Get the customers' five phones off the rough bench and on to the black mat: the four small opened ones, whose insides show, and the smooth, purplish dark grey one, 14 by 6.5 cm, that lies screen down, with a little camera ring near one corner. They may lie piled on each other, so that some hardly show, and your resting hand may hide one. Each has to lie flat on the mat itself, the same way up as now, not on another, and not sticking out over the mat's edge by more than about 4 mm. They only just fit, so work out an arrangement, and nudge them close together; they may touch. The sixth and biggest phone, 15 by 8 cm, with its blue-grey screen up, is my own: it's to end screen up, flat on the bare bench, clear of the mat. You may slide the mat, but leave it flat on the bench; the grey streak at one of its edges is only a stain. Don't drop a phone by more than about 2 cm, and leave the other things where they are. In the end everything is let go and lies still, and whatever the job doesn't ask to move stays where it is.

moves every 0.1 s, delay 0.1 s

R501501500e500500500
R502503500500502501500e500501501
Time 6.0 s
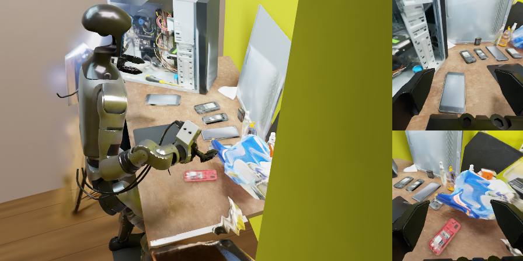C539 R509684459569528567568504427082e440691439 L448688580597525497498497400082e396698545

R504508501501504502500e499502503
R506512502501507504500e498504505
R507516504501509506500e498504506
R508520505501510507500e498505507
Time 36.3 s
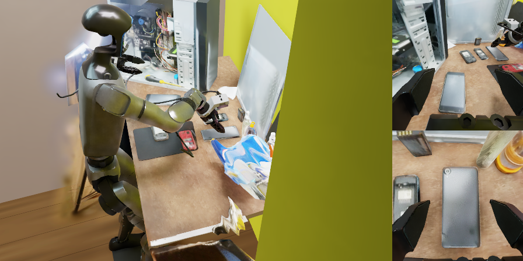C539 R525721526559579513519501402081e482676479 L448688580597525497498497400082e396698545

hold
hold
hold
hold
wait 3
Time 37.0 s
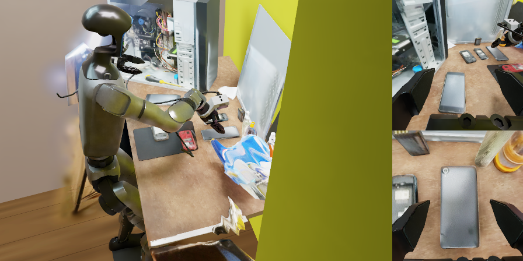C539 R524722526559580512519501402081e482676480 L448688580597525497498497400082e396698545

hold
R501510501
R502522501499500499500
R503525499
R503525495
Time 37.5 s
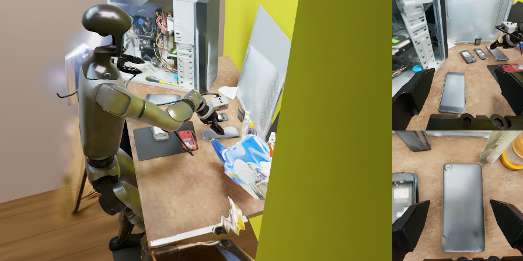C539 R524727527559580513520501402081e481677481 L448688580597525497498497400082e396698545

R502518495
R501513497
R501508497
R501505497
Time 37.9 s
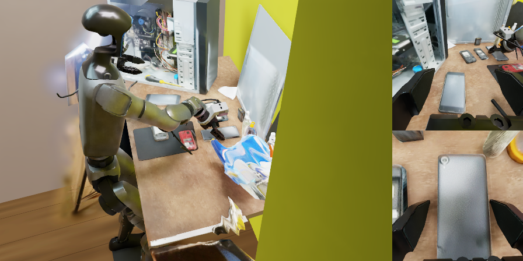C539 R525731527560579512519500402081e480679483 L448688580597525497498497400082e396698545

R500503497
R499503498
R499503498
R499503497
R499503498499499500474
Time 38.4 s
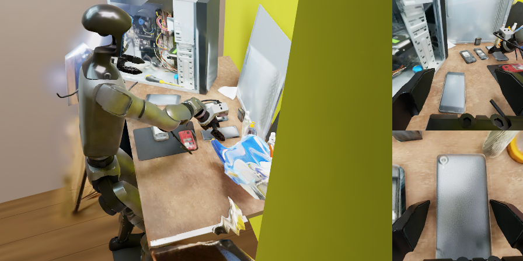C539 R525731527560579512519500402081e479679483 L448688580597525497498497400082e396698545

R499502498500500500474
R499502499500499501485
R498502499500500501489
R498502500500500501489
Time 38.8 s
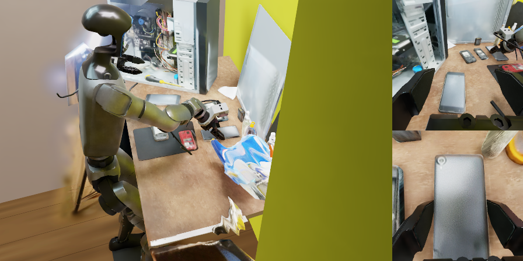C539 R525731526561579512519500402066e480679483 L448688580597525497498497400082e396698545

R499502500500500501489
R499497499
R499492499
R496486501
R494480505
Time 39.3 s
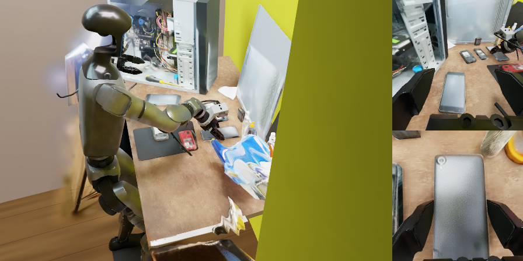C539 R524731525559580511520498402066e480679482 L448688580597525497498497400082e396698545

R493474509e500502497
R491470510e499503498
R497476507502501497490
R503482505502501497490
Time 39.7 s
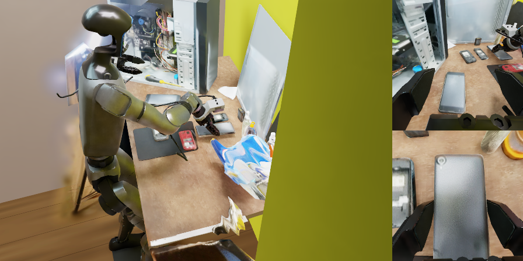C539 R520724527558581511520499402066e480680480 L448688580597525497498497400082e396698545

R505490503502501497490
R504492503
R505491503502501498490
R505491503502501498490
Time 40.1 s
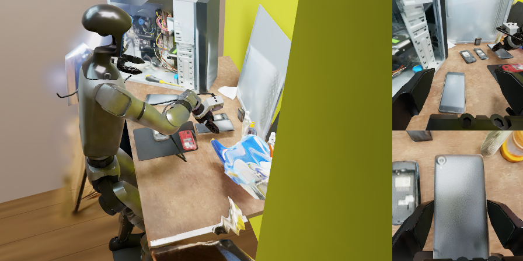C539 R520724527558580511520499402066e480680480 L448688580597525497498497400082e396698545

R505493502
R503495502
R502496501
R501498501
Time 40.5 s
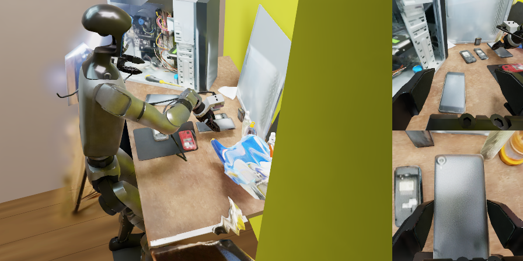C539 R521722528560580512520500402066e480680480 L448688580597525497498497400082e396698545

hold
hold
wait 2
R500500501e500500500
R502499502501499498490e500500500
